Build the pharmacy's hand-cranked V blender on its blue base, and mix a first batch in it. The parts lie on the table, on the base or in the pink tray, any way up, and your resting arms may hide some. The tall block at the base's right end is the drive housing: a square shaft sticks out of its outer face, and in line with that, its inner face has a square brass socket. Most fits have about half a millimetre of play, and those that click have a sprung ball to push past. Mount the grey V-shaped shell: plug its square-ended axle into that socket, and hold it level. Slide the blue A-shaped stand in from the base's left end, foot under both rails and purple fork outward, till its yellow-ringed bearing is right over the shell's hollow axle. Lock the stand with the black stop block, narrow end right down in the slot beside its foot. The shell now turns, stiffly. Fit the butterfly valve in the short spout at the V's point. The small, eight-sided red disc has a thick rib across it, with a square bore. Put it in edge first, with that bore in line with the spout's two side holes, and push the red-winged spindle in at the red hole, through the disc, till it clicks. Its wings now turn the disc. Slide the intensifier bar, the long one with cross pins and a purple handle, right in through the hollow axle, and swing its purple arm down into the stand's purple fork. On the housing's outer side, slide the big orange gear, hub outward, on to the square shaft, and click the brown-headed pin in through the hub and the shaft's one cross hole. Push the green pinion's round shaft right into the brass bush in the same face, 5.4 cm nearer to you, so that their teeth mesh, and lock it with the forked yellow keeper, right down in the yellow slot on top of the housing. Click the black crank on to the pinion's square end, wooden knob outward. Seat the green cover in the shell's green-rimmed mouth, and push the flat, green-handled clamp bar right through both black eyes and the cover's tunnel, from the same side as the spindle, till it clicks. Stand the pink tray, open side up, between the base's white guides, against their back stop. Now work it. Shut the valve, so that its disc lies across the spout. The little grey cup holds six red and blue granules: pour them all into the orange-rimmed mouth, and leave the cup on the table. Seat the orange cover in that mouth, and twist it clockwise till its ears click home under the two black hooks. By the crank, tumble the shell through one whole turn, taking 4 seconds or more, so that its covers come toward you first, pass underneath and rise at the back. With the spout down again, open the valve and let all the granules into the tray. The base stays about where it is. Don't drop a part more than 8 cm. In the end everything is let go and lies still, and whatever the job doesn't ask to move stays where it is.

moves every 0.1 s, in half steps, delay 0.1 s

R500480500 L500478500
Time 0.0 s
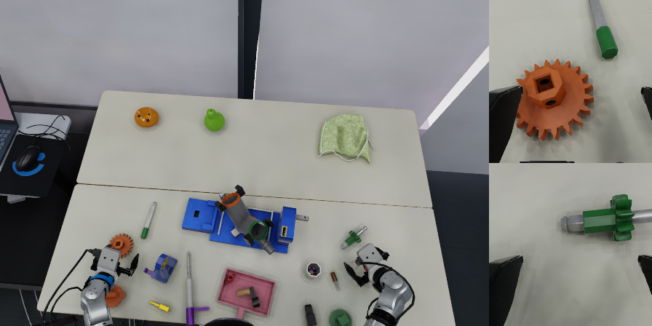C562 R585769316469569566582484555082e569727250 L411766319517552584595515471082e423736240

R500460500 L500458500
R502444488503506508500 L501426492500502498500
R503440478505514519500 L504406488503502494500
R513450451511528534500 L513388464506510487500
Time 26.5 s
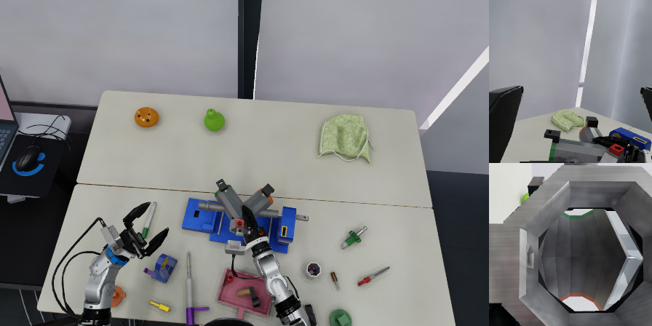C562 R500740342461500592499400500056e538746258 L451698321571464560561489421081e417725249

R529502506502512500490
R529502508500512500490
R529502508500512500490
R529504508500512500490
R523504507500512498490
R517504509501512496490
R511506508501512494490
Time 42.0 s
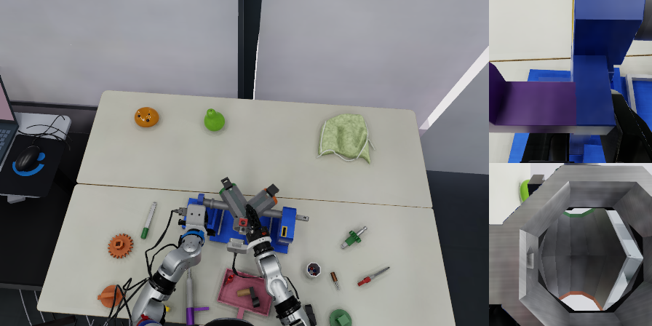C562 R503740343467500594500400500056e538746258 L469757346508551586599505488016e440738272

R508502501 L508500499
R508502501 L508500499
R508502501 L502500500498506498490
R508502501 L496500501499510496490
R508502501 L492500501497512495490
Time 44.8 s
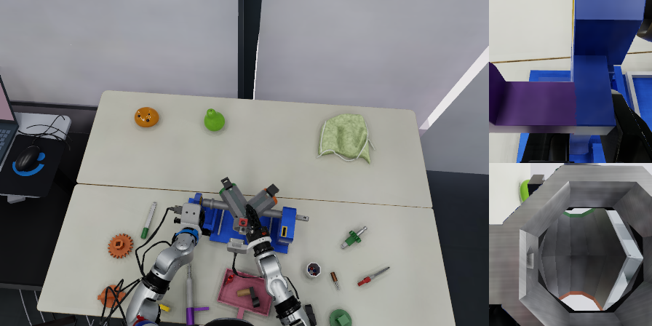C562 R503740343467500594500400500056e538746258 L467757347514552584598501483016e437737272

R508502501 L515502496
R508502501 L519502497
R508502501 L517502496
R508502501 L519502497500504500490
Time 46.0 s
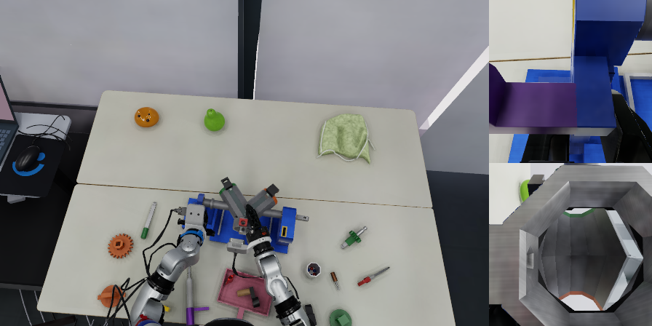C562 R503740343467500594500400500056e538746258 L469757346509551585599504487016e439738273

R508502501 L544500492499512496490
R508502501 L544500492499512496490
R508502501 L500500500500500500490
R508502501
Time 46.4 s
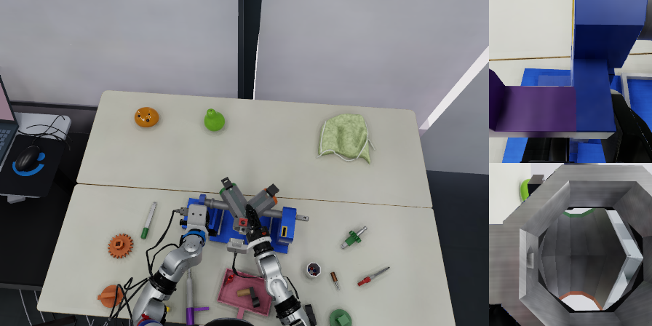C562 R503740343467500594499400500056e537746258 L470757346508551585599504488016e440738273

R506502499 L506500499
R508502499 L506500499
R508502501 L506500499
R506502501 L498500498496506497490
R506502501 L490498499494510497490
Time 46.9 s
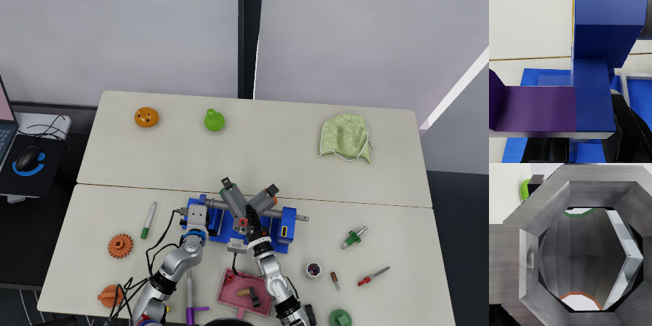C562 R503740343467500594499400500056e537746258 L470757346509552585599504487016e440738273

R508502499 L490498499494508497490
R508502501 L494498499
R508502501 L494498499
R506502501 L496498499
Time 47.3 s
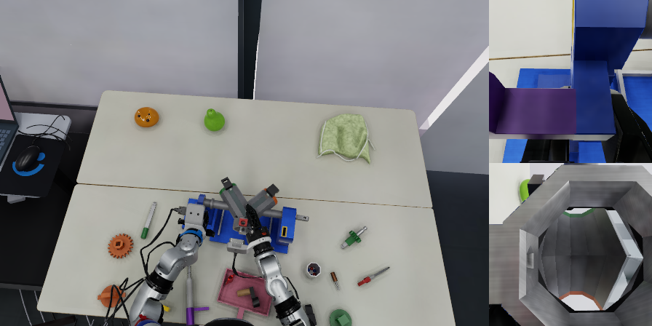C562 R503740343467500594500400500056e537746258 L470757346514553584598501483016e439737273

R506502501 L496498499
R506502501 L496498499
R506502501 L496498499
R504502501 L496498499
R504502501 L500498498498500500490
R506502501 L505500497497498495490
R506502501 L511500495498500498490
R506502501 L515498494502504502490
R506502501 L522498491505506505490
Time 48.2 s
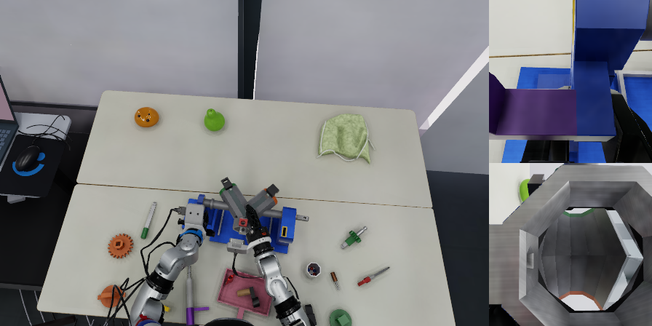C562 R503740343467500594499400500056e538746258 L470757346512553584599501485016e439738273

R506500501 L522498491505508505490
R506500501 L525498494504502503490
R506500503 L529498494500498500490
R504500503 L527498496492502497490
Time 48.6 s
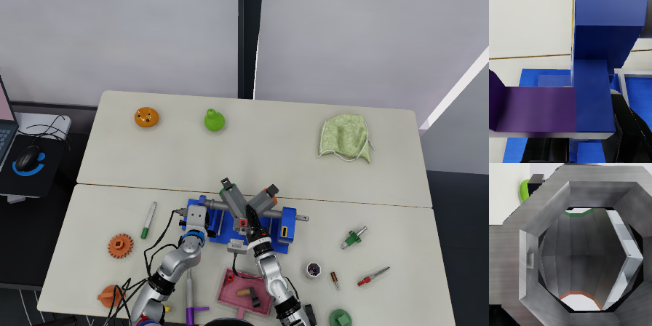C562 R503740343467500594499400499056e538747258 L470757345508552585599504488016e440738273

R504500503 L529498498487510492490
R504500501 L531498496489514494490
L533498497494512499490
L531498496498510502490
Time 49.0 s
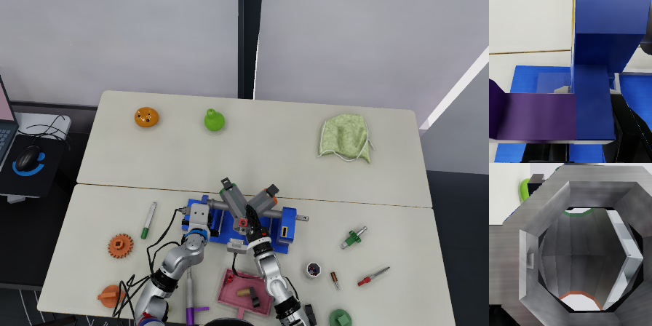C562 R503740343467500594499400500056e537747258 L472757345510556582599504486016e442738274

L529498496502504500490
L527498494507496497490
L527496492508504489490
L530496490509514483490
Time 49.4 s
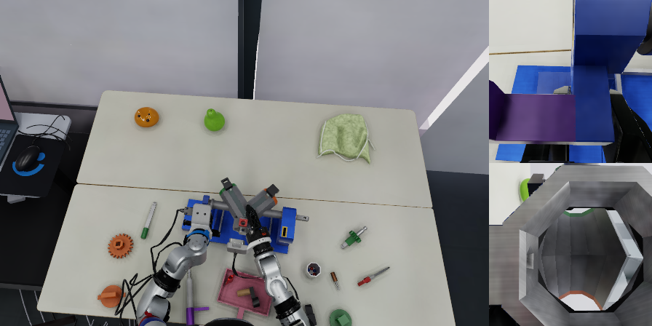C562 R503740343467500594499400500056e537747257 L472757345507554584599505489016e442738274

L540496488504522486490
L544496490503522494490
L540498490500518498490
L537498493494510499490
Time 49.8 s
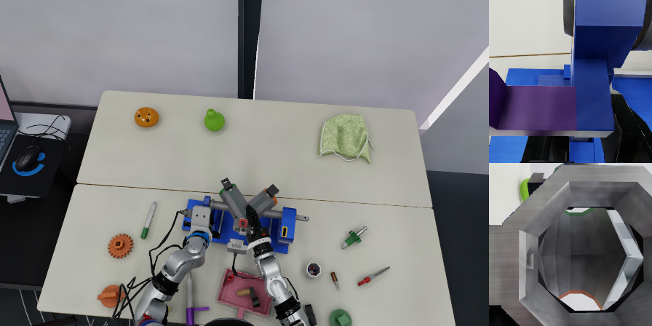C562 R503740342467500595499400500056e537747257 L475757344513552584599502483016e442739273

L535498497488502498490
L531498496488502496490
L500500500500500500490
L500500500500500500490
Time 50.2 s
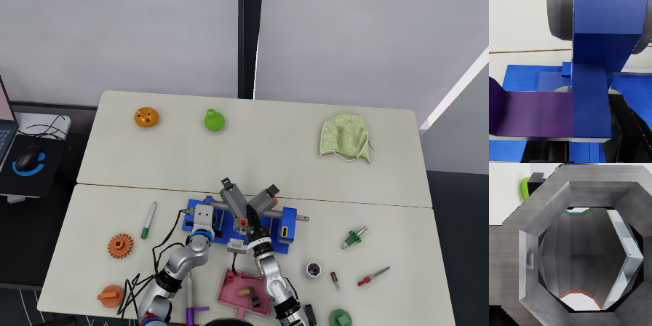C562 R503740343468500595499400500056e537747257 L475757344509556582599503487016e443739275

L506498501
L506502499
L506500499
L506500499
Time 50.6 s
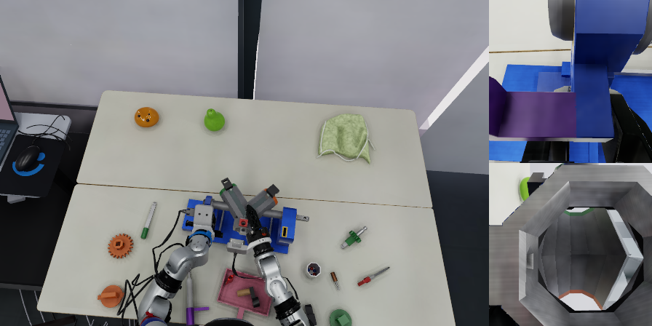C562 R503740343468500595499400500056e537747257 L475757344509556583599503487016e443739274

L508500499500506500490
L508500499500508500490
L510500499500510500490
L512500500500512500490
L510500499500510500490
L500500500500500500490
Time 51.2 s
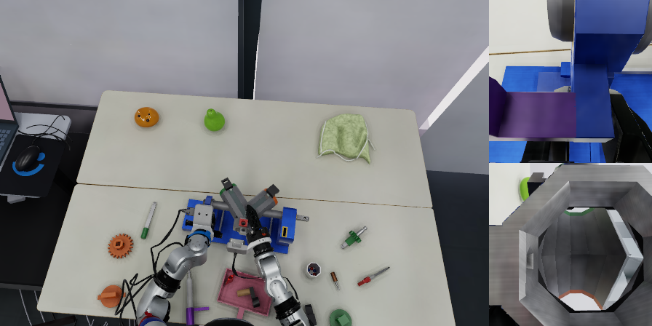C562 R503740343468500595499400500056e537747257 L475757344512556582599503484016e443738274

L500500500500500500490
hold
hold
hold
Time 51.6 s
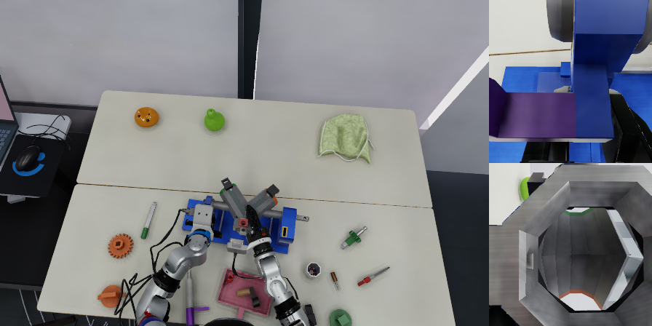C562 R503740343468500595499400500056e538747257 L475757344512556582599503484016e442738275

R502500500500500500516 L500500500500500500516
R504502501500502500516 L500500500500500500516
R511502479500502500514 L497492490500500500513
R498512455494494497500 L489482480
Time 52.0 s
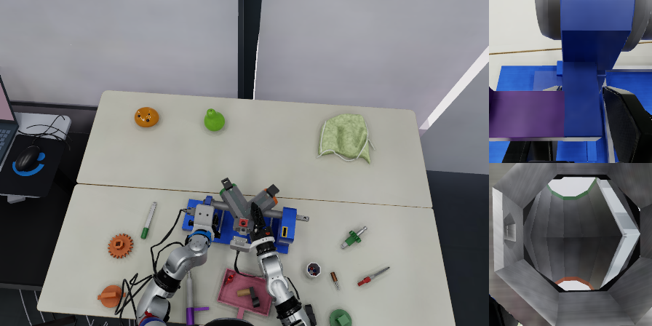C562 R508739342473498596501400498070e540747254 L476756343513556582598503482030e442738274

R502514428491488493500 L487474464
R508514416490484488500 L482472455502496500500
R514522415478470471500 L471476451512496498500
R513528421468456459500 L459478452521496495500
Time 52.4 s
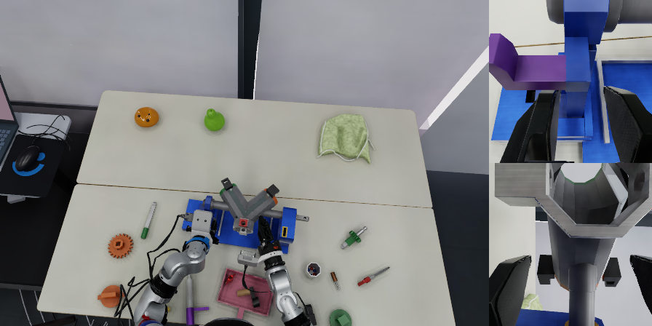C562 R513742329466509594488401505070e550745246 L472754335513554583598503483030e438740268

R521536422459448450500 L439480473533498499500
R526544419453446451500 L434476496540502504500
R533548414449446446500 L427488514540508518540
R539550409447446444500 L430496522538516528540
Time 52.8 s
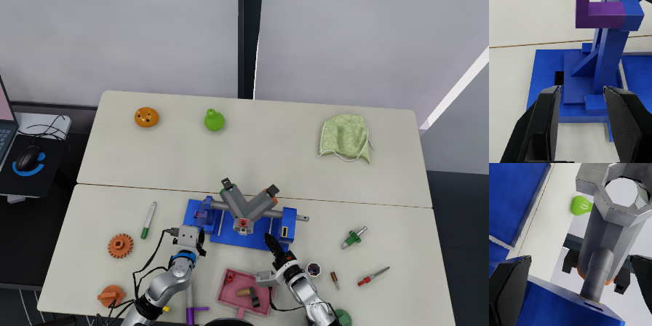C562 R519747319451539578457411518070e564734243 L463753333514541590598507482043e431740259

R546552406446446440470 L443510532528518532539
R554550405444444439470 L458522538516516531520
R560552404444446439481 L474524539507510523508
R565556400442448437500 L481520536504504517500
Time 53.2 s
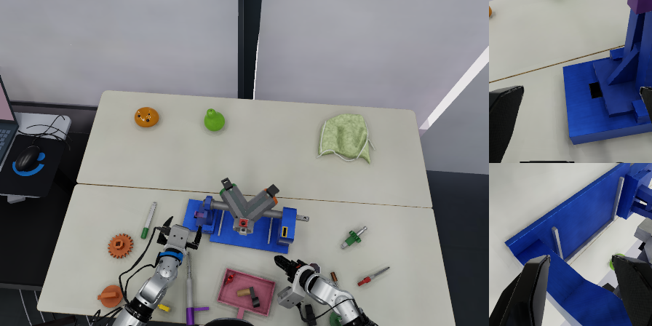C562 R528755303455579541419444517041e573718246 L457756340519533592593525472081e427737257

R563556402444452439500 L485512522503500510500
R566552407446454442500 L487508508
R563546412451460448500 L488502502
R560540420455464451500 L490498501
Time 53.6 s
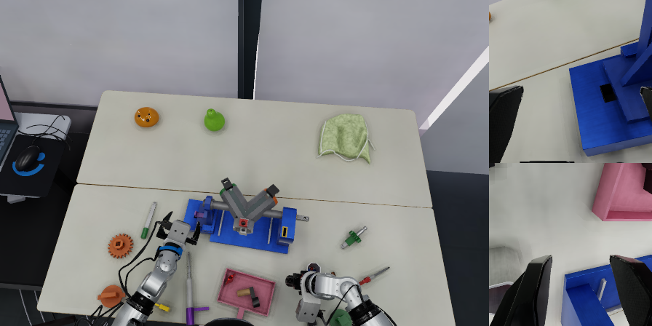C562 R536761291474596513404474505041e574712251 L456758341519533592592528472081e428737259

R552534431462468458500 L490500501
R547528440467472463500 L492498501
R540522449474478472500 L492498501
R534518460477484476500 L492500499
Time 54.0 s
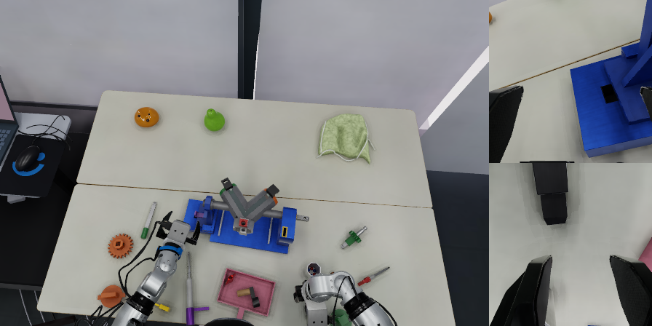C562 R542766282495600494401495491041e573711255 L456758341518533593592528472081e428737259

R522512475484490486500 L494498501
R514506484489496492500e499490506 L496498501
R512504490494498497500e502488502 L496498501
R511504492
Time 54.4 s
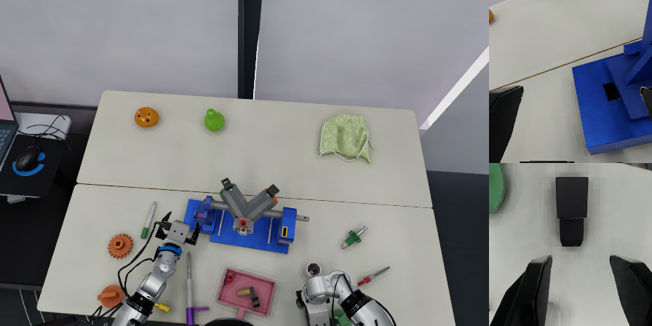C562 R544767279500599489401499487041e573711256 L455758341517533593592529472081e427737259

R511506492497500495500
R513502494497500495500
R511500495
R507500497
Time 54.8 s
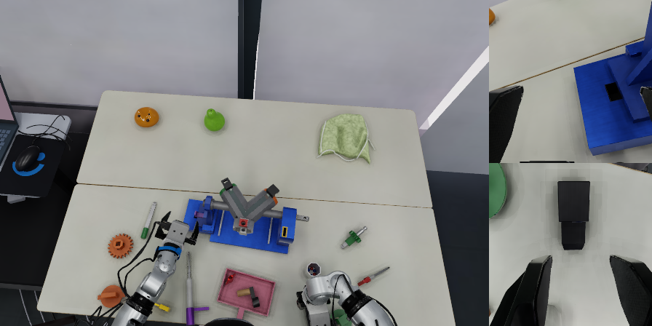C562 R545767278501599488401500486041e573710256 L455758341517533593592529473081e427737259

hold
hold
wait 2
R502520498
R505538495502498498500
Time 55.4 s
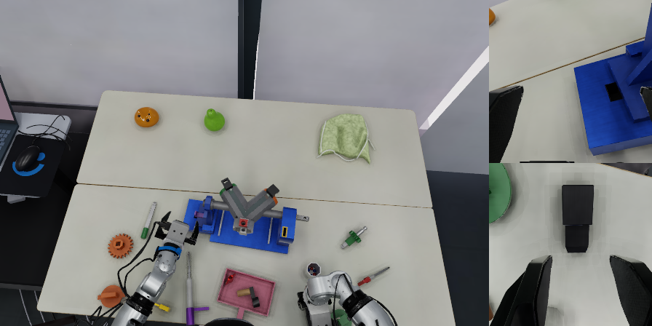C562 R545768278501599486401499487041e573711256 L455758341517533593592529473081e427737259

R507548497
R506540503505498497500
R503530507
R501524504
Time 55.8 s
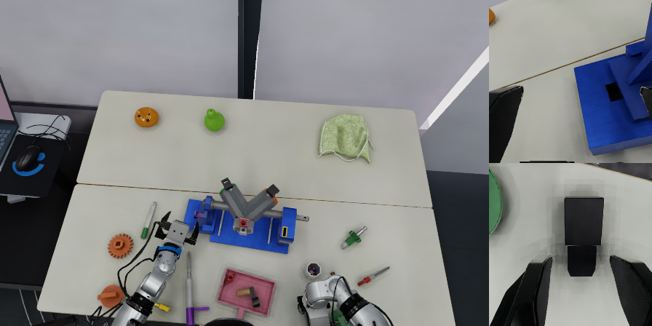C562 R546775276503599487401501486041e573715255 L455758341517533593592529473081e427737259

R501514504502500498460
R501508504502500498460
R499502504502500500473
R499502504502498500481
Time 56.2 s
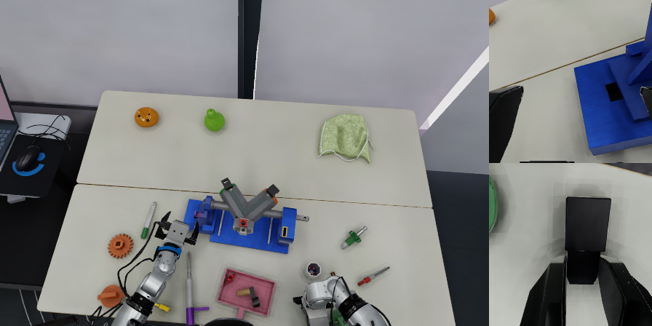C562 R546777276503599487401501486020e572716255 L455758341517533593592529473081e427737259

R500502502502498500481
R500502502502500500481
hold
hold
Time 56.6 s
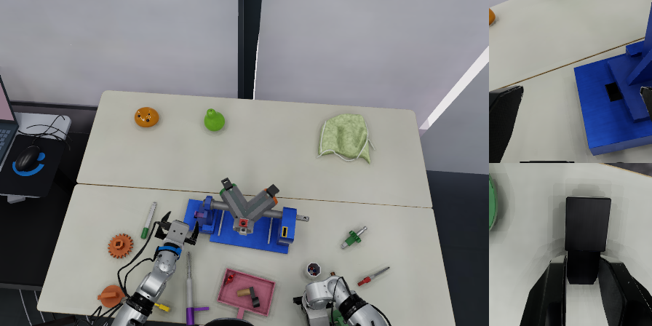C562 R546777276503599487401501485020e572716255 L455758341517533593592529473081e427737259

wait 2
R500480498
R501460494500502500490
R475452476490520511490
R449460464481538521490
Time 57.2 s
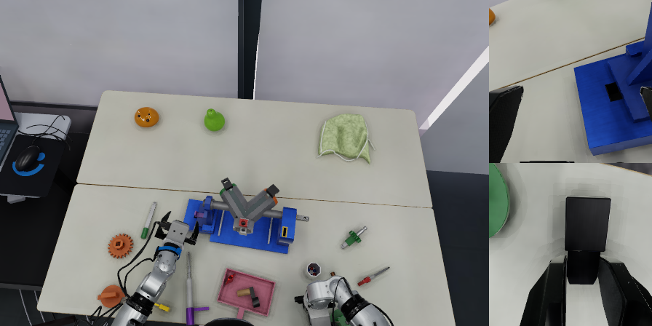C562 R546772276502599487401501490020e573713254 L455758341517533593592529473081e427737259

R421470472471562534490
R411472487466576540490
R406474505463584543490
R407474517463588543490
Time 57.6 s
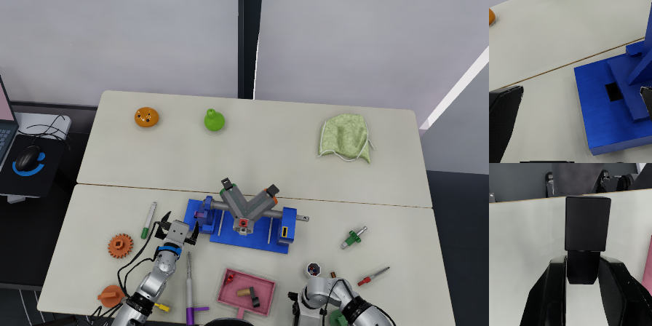C562 R533767274475594475406483530020e574712253 L455758341517533593592529473081e427737258

R405476525461588543490 L503486490495502491500
R407476531461588543490 L507474479492502485500
R407476539463588543490 L521468455485506467460
R411474544466588542490 L531468438478508454460
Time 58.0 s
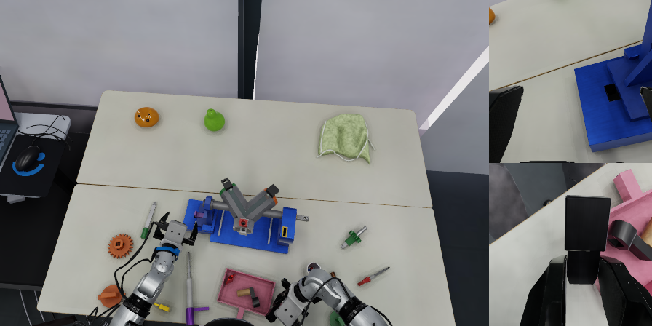C562 R518764279441578478441477577020e573716254 L455755338521535591593522471069e425736256

R410474550466586542490 L544466421474512446466
R410474552466586542490 L553462415472516441486
R413474554466584542490 L560464410474518444495
R417476555466582542490 L562464410473520448500
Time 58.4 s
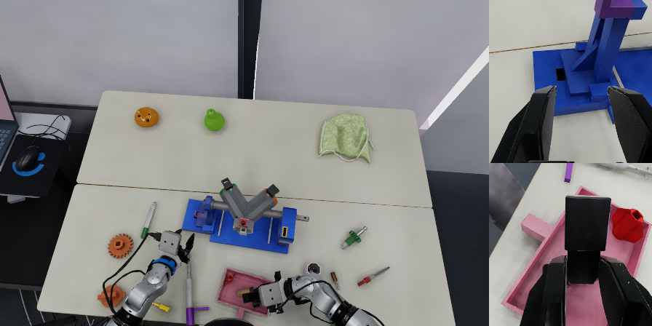C562 R501761289417556505500490599020e569724253 L463749322541540582591483463035e422734247

R425478558466578538490 L561468416476520454500
R429478556469574536490 L556474421477520460500
R439482558473566532490 L548486432481518467500
R446484555476560529490 L543494440482518473500
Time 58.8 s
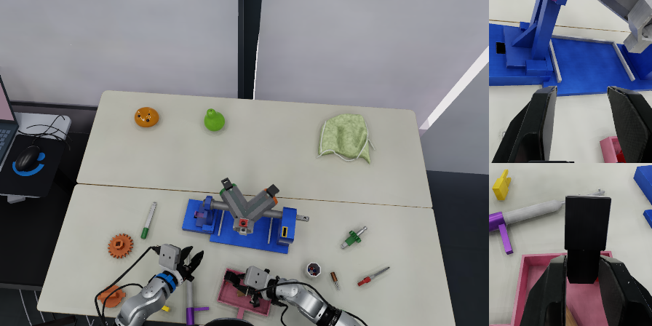C562 R490759298415543531538510592020e563733254 L470746311555539574583462459035e421733241

R457488556480548523490 L535504455487514480500
R468492554483540520490 L528512462488510484500
R481496548490528513490 L518512476492506489500
R486494542495518509490 L512510486495504493500
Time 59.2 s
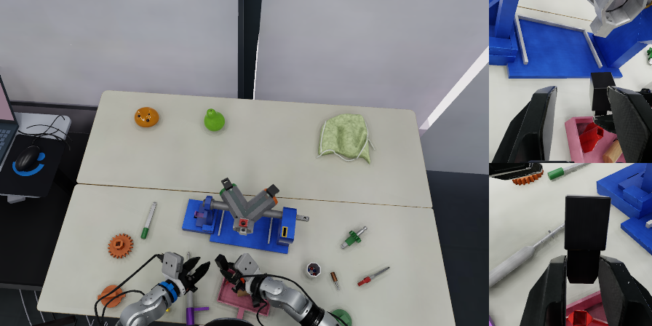C562 R484759307421538548559525577020e556740255 L474746305563537568576452456035e421733238

R492494525499508506490 L507506493
R494492511 L505506493
R494488501 L505506493
R492486499 L505508493
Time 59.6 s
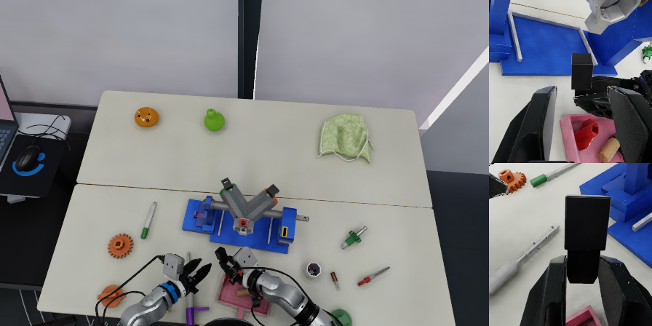C562 R485760310423539551562526574020e553741257 L475746305563537568576452456035e421733237

R492486499 L505506495
R492486499 L503504496
R492486499
R494490499
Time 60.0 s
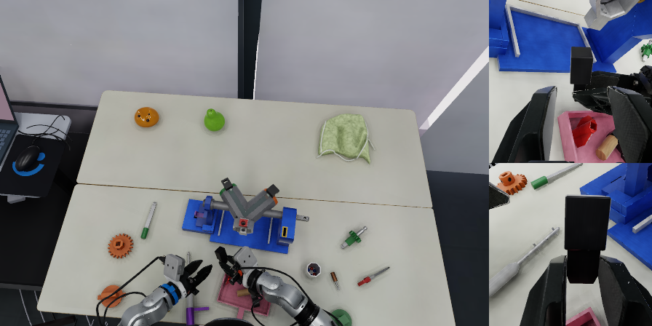C562 R484759310423538551562526574020e553741257 L475747304564537567575451456035e422734237

R496494499
R498496500
hold
hold
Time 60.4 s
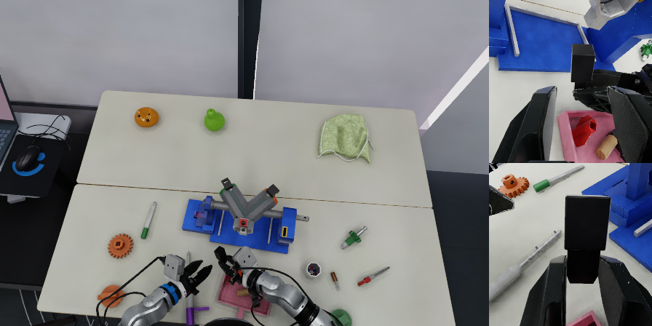C562 R484759310422537551561526574020e553741257 L475747304564537567575450456035e422734237

hold
hold
L511506510500502500506
L521512519502502500506
L516512516
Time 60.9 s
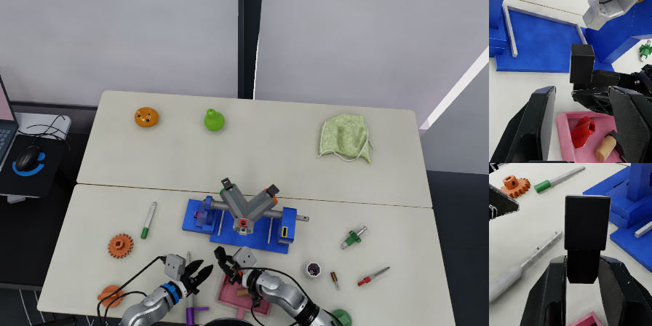C562 R484759310422537551561526575020e553741257 L477747306565536567574450455040e422734238

L505512507
L498506502
hold
hold
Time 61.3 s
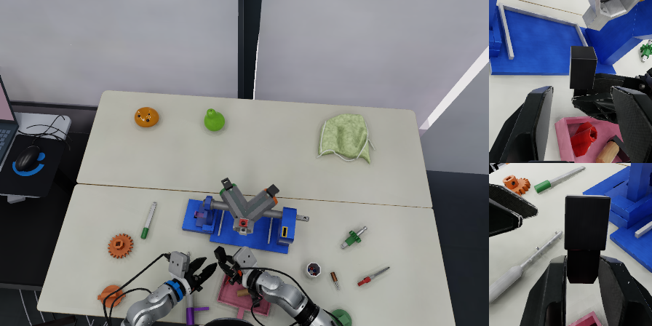C562 R484759310422537551561526575020e553741257 L478748306565536567574450455040e423736241

hold
L514506514502500502500
L529510526
L532516529
L529524524
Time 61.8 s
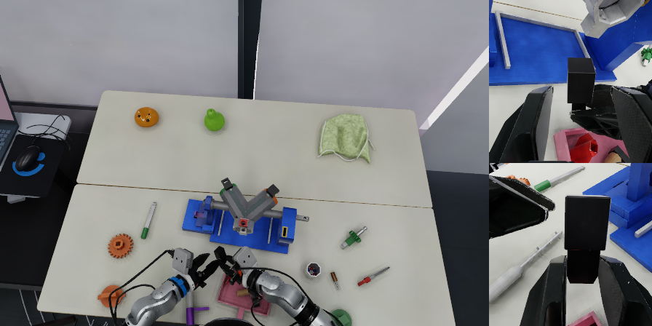C562 R484759310422537551561526574020e553741257 L482749310565535567574451454040e425738244

L520522517
L516516514
L509510507499502504460
L506504503500502502460
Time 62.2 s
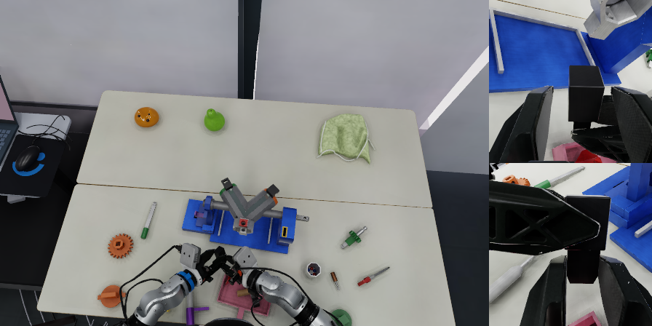C562 R484759310422537551561526574020e553741257 L485752313565537567575451455027e428741248

L502502500500502502474
L500500500500500500482
L500500500500500500482
L500500500500500502482
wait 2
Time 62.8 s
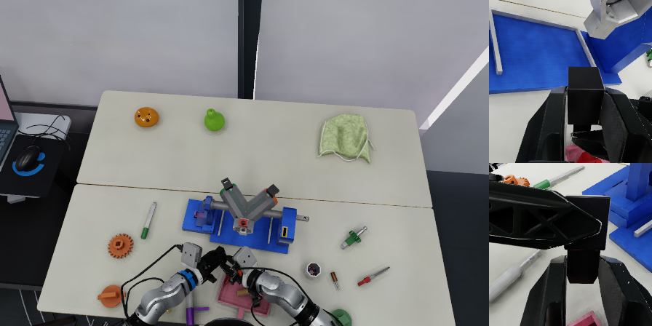C562 R484759310423537551562526574020e553741257 L485752313565537567575452454020e428741249

hold
hold
R498500500500500500516
R498500500500500500516
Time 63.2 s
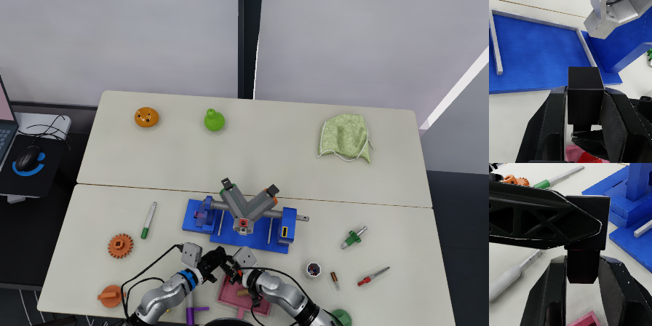C562 R484758310422537551561526574027e553741257 L485752313564538567575452454020e428741249

R500500500500500500513
L502496500
L502496500
hold
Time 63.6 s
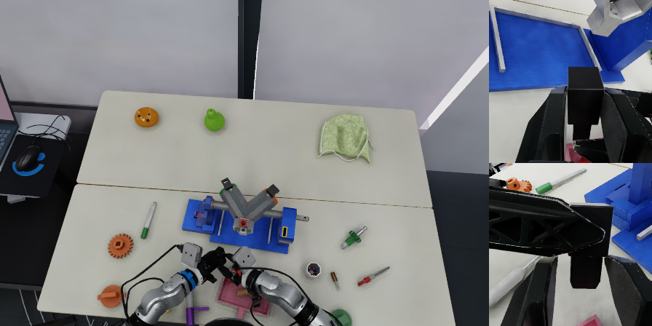C562 R483758310422536551561526575034e553741257 L485752313564538567575453455020e428741249

hold
R515498492
R528494486
R531488482
R525484481
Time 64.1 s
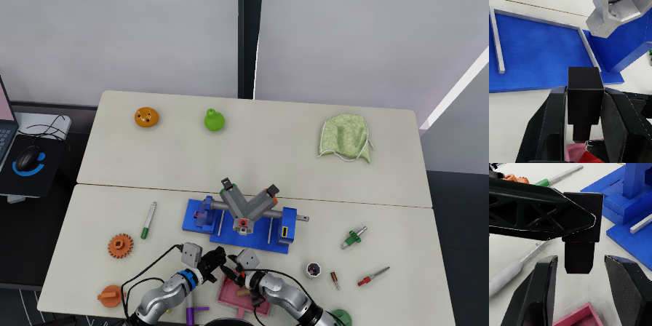C562 R488758309423537551562526574034e556740255 L485752313564538567575452455020e428741249

R514488488
R507494495
hold
hold
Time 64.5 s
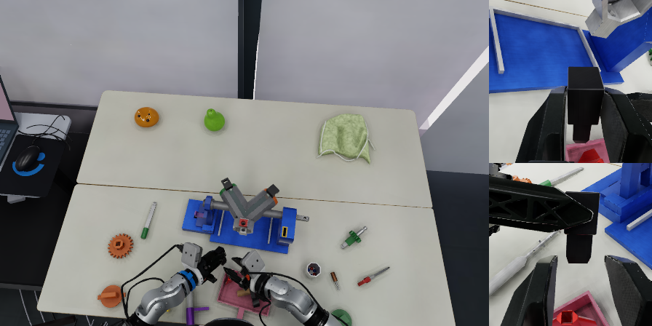C562 R489756307422536551561526575034e558739253 L485752313564538567575452454020e427740249

hold
R511504494510498497500 L483488504
R520506487523494495500 L467474507502498502490
R525510481542488492500 L438460521507494505490
R521510479550482493500 L425454532511490508490
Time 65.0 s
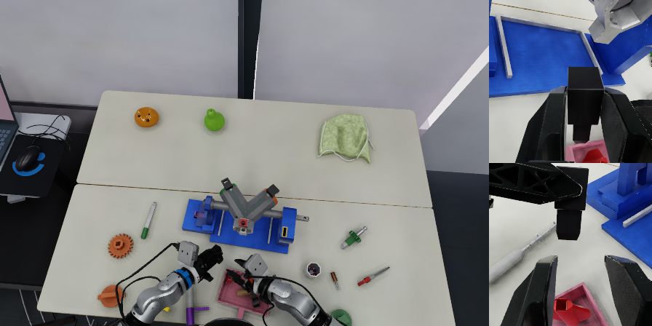C562 R493757305421531553559515580034e560738248 L478747315563537568577456454020e424737249

R519512481552482491500 L407456559520480513490
R519512481550484491500 L397460582528472518490
R515510480544486492540 L399476601535464525490
R515512482537486493540 L403488609540458530490
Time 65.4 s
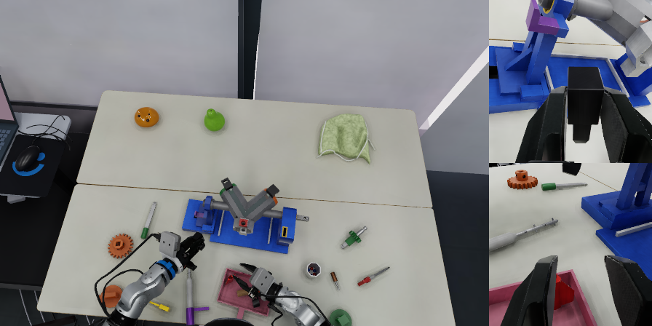C562 R496759302418520553552490585056e562738243 L464741328548531582587471460020e423735252

R508508487523490495535 L427510603540458530490
R503506492510494497516 L446526591536462531490
R499504494502498498506 L475542577532468529490
R501506496 L492552568529470526490
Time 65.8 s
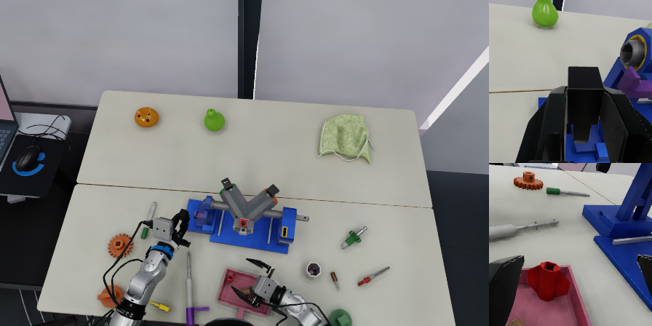C562 R497759302416517552549484586081e562738242 L457745342529519594596489473020e428739256

R499506496 L512556546521478521490
R499506496 L524550530516484518490
R501506496 L526540514508492513490
R500504498 L527530508505496509490
